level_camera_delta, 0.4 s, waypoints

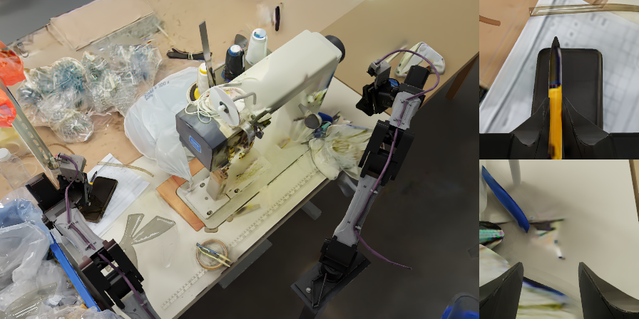R 398 1114 956, -54 51 67, 78 1 63, 44. L -454 1177 679, 17 46 87, 98 1 -20, 9. Camera 1255, 0 84 55, 100 0 0

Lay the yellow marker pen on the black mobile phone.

R500500500501500500501 L510530503502504497491
